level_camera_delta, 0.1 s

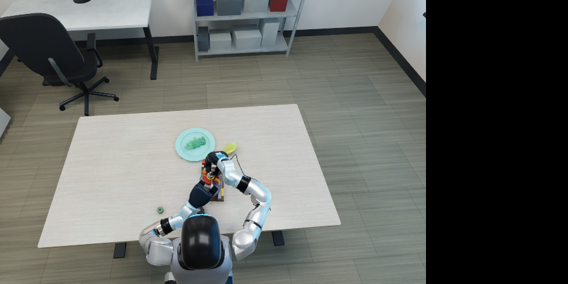R -19 979 495, -55 71 -44, -51 13 85, 9, tips -53 75 111, -48 90 118, -62 49 36. L -16 993 422, 40 58 71, 71 -68 16, 13, tips 0 71 122, 0 92 128, 42 42 54. Camera 1215, -1 83 56, 100 1 0

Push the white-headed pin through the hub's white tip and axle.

R500500500500500500491t500500500m500500500 L500491506507497498487i500500500m500500500
